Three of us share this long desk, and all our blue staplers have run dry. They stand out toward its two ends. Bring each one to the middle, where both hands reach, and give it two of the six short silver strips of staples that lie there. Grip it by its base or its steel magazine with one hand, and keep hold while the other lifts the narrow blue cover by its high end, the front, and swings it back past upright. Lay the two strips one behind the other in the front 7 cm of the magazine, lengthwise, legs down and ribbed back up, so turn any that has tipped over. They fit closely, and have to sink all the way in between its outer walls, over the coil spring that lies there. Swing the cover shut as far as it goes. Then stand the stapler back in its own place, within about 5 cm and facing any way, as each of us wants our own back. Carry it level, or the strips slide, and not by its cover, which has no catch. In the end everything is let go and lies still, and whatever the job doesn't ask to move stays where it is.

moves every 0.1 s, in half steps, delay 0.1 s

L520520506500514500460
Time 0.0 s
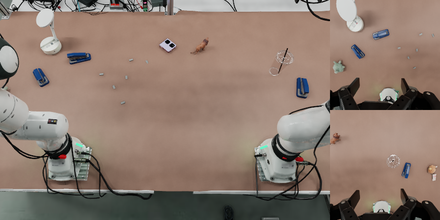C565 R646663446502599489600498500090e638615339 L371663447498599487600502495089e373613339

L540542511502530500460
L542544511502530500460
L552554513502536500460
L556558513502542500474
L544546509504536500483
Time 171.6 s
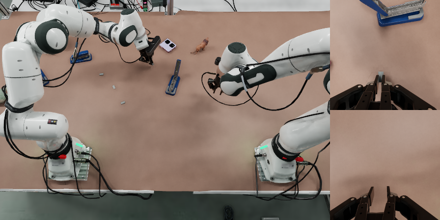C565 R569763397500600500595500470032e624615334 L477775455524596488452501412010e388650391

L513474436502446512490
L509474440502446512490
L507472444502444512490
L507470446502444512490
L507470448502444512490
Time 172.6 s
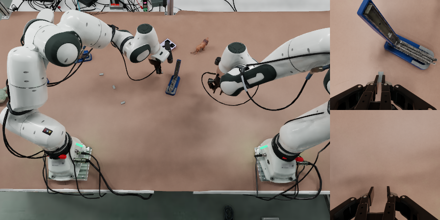C565 R569763397500600500595500470032e624615334 L490773437514599501519499402010e405640376

L507472454498446512490
L505472454496446512490
L507470456496446512490
L507468460496446512490
L511468462496446512490
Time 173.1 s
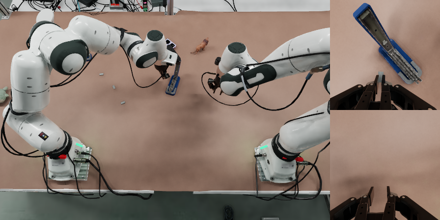C565 R569763397500600500595500470032e624615334 L496773428508600503551499414010e412638370

L515468462494444510490
L517470462494444510490
L519472460492444508490
L521474460490444508490
L523476458488444506490
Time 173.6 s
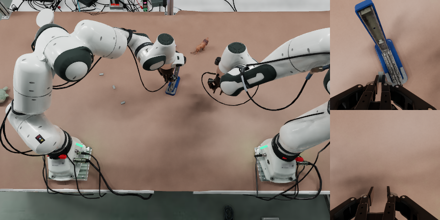C565 R569763397500600500595500470032e624615334 L500771420501600503577501436010e417638365

L518480470490460504490
L518484472490464502490
L516488474490464502490
L516490472488464500490
L514488476490472500490
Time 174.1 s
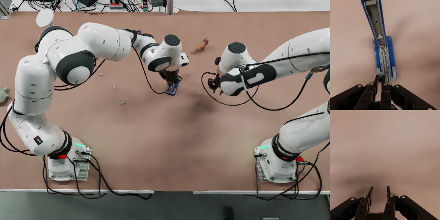C565 R569763397500600500595500470032e624615334 L504770415498600500590502457010e420639363

L510494482492480500490
L506498486492484500490
L504504488492486500490
L504506488492488500490
L506506488492490500490
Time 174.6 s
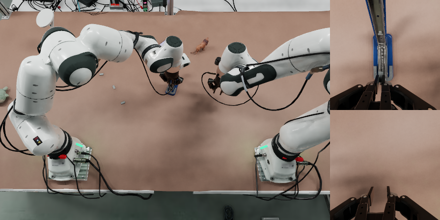C565 R569763397500600500595500470032e624615334 L505771413498600498594502466010e421640362

L506500490494490500490
L506492492494492498490
L506488492494494498490
L504488492494494498490
L504488492494494498490
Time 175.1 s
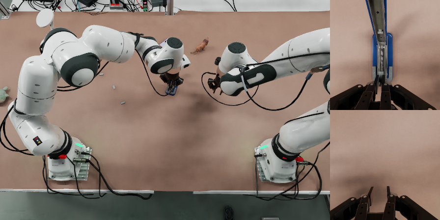C565 R569763397500600500595500470032e624615334 L506773413497600497595502467010e422641363

L504488492494494498490
L502488494496496500490
L498490496
L498492496
L496494498
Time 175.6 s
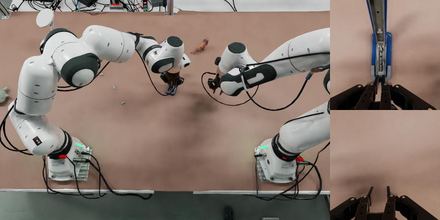C565 R569763397500600500595500470032e624615334 L507772412498600495596501470010e423641362

L496496498
L496496500
L496496500
L496496498
L498496498
L498498498
hold
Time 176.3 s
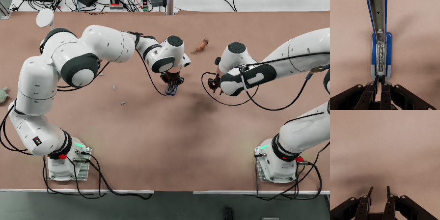C565 R569763397500600500595500470032e624615334 L506772412498600495596501470010e422641362

hold
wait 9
L498502498500502498490
L496504496500504498490
L498506496
L500506498
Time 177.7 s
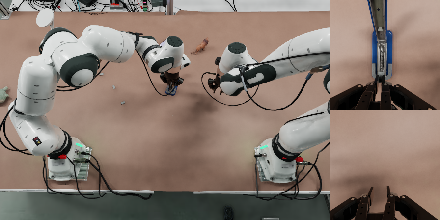C565 R569763397500600500595500470032e624615334 L506772411497600494595501469010e422640362

L502508500
L504508502
L504508502
L504508504
L506508504
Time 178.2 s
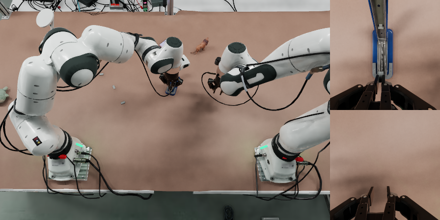C565 R569763397500600500595501470032e624615334 L505773411497600494595501468010e422640362

L506508504
L506508504
L506508504
L506508504
L506508504
L504508504
L504506504
L502506504
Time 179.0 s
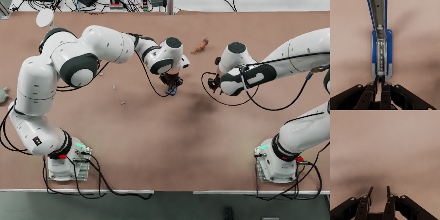C565 R569763397500600500595501470032e624615334 L505773411498600495595500468010e422640362

L502506502
L502506502
hold
hold
hold
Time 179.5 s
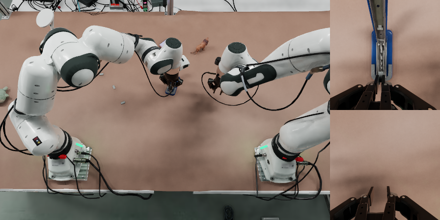C565 R569763397500600500595501470032e624615334 L505774411498600495595500468010e422641362

hold
L502500500500502500514
L500500500500502500514
L500498500500500500514
L500496500500500502506
L502482500500500500508
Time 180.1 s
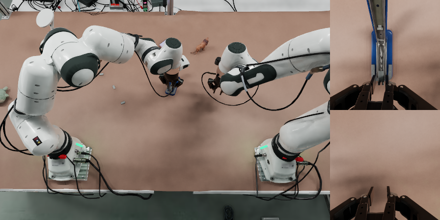C565 R569763397500600500595501470032e624615334 L505774411498600495595500468024e422641362

L502468500500500500508
L472466492504508500508
L438468483506516500500
L424470477508518500500
L404476471512522498500
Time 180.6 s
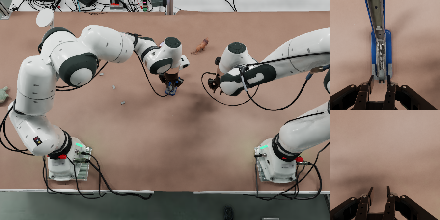C565 R569763397500600500595501470032e624615334 L504773411499600495593499464032e421639362

L392480468514524496500
L381482464516528496500
L404482469514520498500
L404482467512520496500
L404482467514524496500
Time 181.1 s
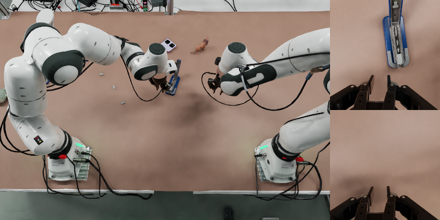C565 R569763397500600500595501470032e624615334 L490773407502600501588499452032e413631358

L394484468514526494500
L412482473512520496500
L408482471512520496500
L404480471514524494500
L396482467514526492500
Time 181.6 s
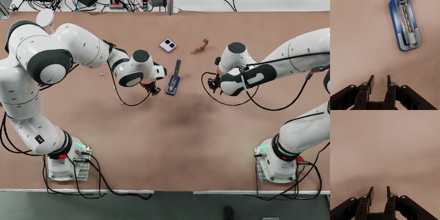C565 R569763397500600500595500470032e624615334 L477774403506600506580499441032e406625355

L412482473512520494500
L406482471512520496500
L404480471512522494500
L398482467512526492500
L416482473510518494500
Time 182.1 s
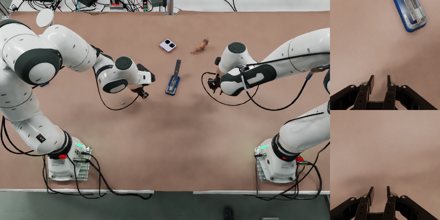C565 R569763397500600500595500470032e624615334 L463775399511599510571499430032e400621352

L410482471510518494500
L410480469510522492500
L405482465510524490500
L418480469510520492500
L426480469508516492500
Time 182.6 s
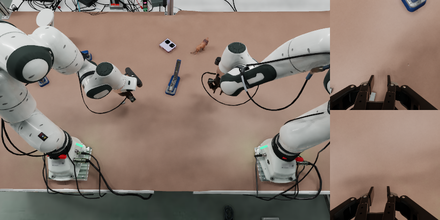C565 R569763397500600500595500470032e624615334 L448776396517598512561499421032e394619351

L440478469508516492500
L448478471506514494500
L450480475506512494500
L456480479506510494500
L462480479506508494500
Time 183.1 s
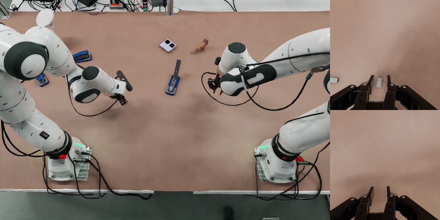C565 R569763397500600500595500470032e624615334 L439777393521597513554499416032e391618352

L468480478504508496500
L470480478504506496500
L470478480504506496500
L470478482504506494500
L476478482504504496500
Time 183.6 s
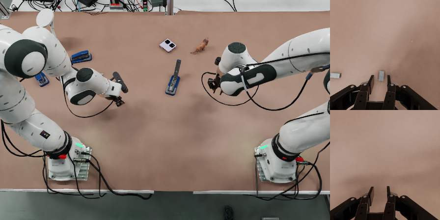C565 R569763397500600500595500470032e624615334 L435777392523596513550500414032e389618352

L480478484
L486478484
L490478484
L490478486
L490478486
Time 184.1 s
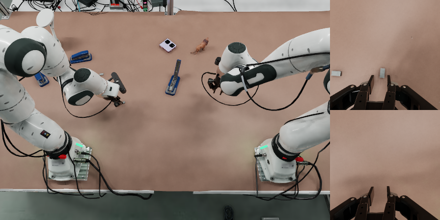C565 R569763397500600500595500470032e624615334 L433777392524596513549500413032e388618352

L492478488
L496482490
L502486496
L504494498
hold
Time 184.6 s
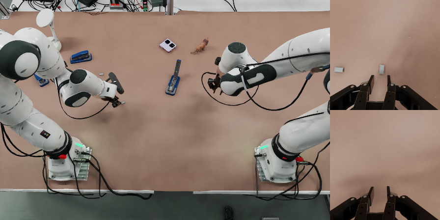C565 R569763397500600500595500470032e624615334 L432774390525596515549501413032e386617349

L502506500
L502506502
L500506502
L500506502
L500506502
L500506502
L502506502
L502506502
L502506504
L502504504
L502504504
L502502504
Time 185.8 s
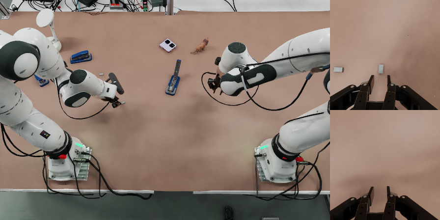C565 R569763397500600500595500470032e624615334 L432774390525596515549501413032e386616349

hold
hold
hold
hold
hold
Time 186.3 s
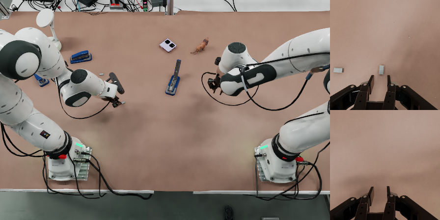C565 R569763397500600500595500470032e624615334 L432775390525596514549500413032e387617350

L506508504500504500494
L512516508500510500494
L516526512500512500494
L518530514500514500500
L516528512500512498500
L512526508500510498500
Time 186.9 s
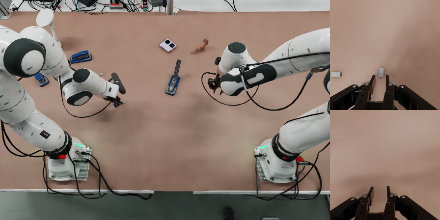C565 R569763397500600500595500470032e624615334 L434777391525596513546500411026e389618353

L508524506502508498500
L504520504502506498500
L502516504502506498500
L500514506
L500510506
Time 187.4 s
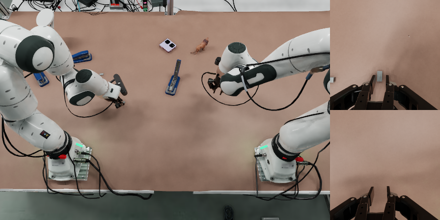C565 R569763397500600500595500470032e624615334 L435781391526596511544499410026e392622358

L498508506
L498506506
L498506506
L498506506
L498506506
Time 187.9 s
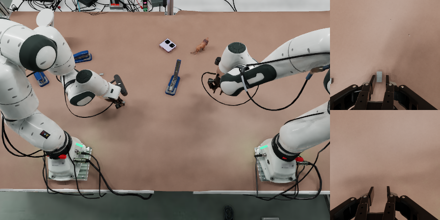C565 R569763397500600500595500470032e624615334 L435782391526596510543498410026e393623360

L498504506
L500504506
L500502506
L500502506
L498502504
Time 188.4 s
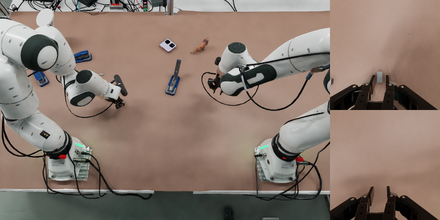C565 R569763397500600500595500470032e624615334 L436783392526596511543499410026e394623361

L498502502
L496502500
L496502498
L496502498
L496502498
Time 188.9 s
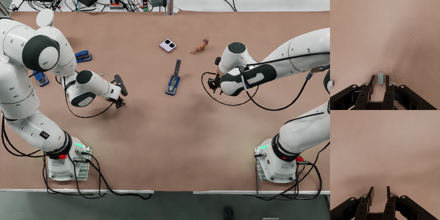C565 R569763397500600500595500470032e624615334 L436783392527596512542500409026e395624361

L496502496500500500474
L496502496500500500474
L496502496500500500475
L494498496500500502490
L494496496500500502490
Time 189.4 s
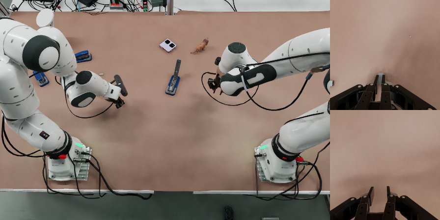C565 R569763397500600500595500470032e624615334 L436783392527595512542500409010e395624361

L494496496500498502490
L494496496
L494496496
L494496496
L494496496
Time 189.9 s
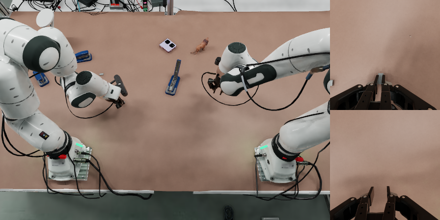C565 R569763397500600500595500470032e624615334 L436783392527595513543500410010e395623360

L494476496
L496456496
L506434502498496504490
L520412508498492504490
L544416527500482506490
L557434553504474512490
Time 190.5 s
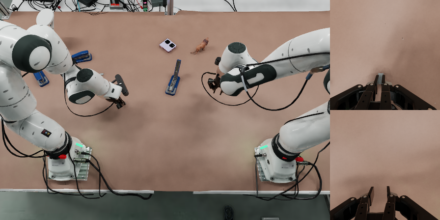C565 R569763397500600500595500470032e624615334 L439778389527596509543496410010e390621357

L567454557504474516490
L579470549498474514490
L583478545496472514490
L581482547496474512490
L587488549494470510490e517520542
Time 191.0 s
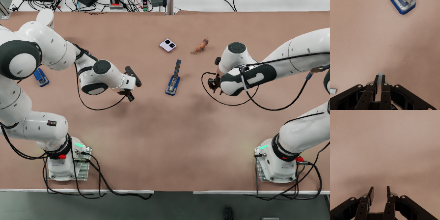C565 R569763397500600500595500470032e624615334 L452771396517598512557500418010e387618352

L597492547492468510490e521526554
L599494545492468508490
L603492547492468508490
L603492547492468508490
L599490547492468508490
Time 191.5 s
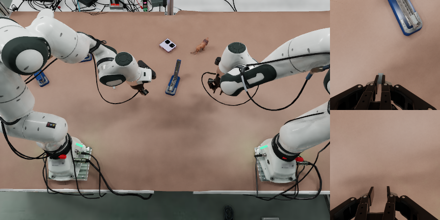C565 R569763397500600500595500470032e624615334 L467771402510599509570500429010e392622359

L599488549492468508490
L599486551492466508490
L597486553492466508490
L597486555492466508490
L599486557492466508490
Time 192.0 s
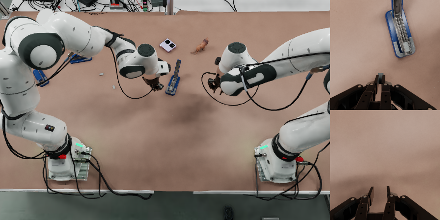C565 R569763397500600500595500470032e624615334 L484770407504600503581499442010e399629368

L595486557492466508490
L589488555492468506490
L579488551494470506490
L567488549496474504490
L557484545498476504490
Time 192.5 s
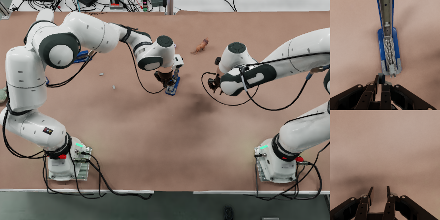C565 R569763397500600500595500470032e624615334 L499770412500600497589499455010e407639374

L547482541498478504490
L537480537500480504490
L526484534500484504490
L516490530502486504490
L512494528502488504490
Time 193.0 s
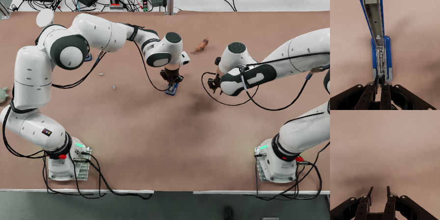C565 R569763397500600500595500470032e624615334 L506771415499600494592499462010e412645377

L510496528502488504490
L508496528504488504490
L506490528504490502490
L504484528504490502490
L504480528504492502490
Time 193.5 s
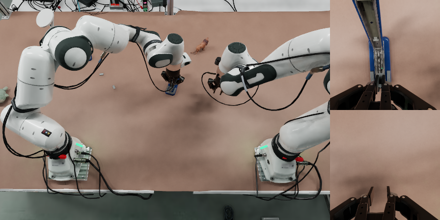C565 R569763397500600500595500470032e624615334 L508774415498600492593499464010e413648378

L504476528506492502490
L502476528506492502490
L502476526506492502490
L500480524504494502490
L498486516504496502490
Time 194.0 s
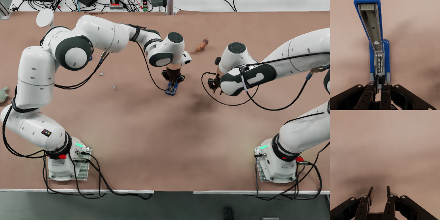C565 R569763397500600500595500470032e624615334 L508773417499600493594499466010e414648379

L496492510
L496498504
L494500502
L496500500
hold
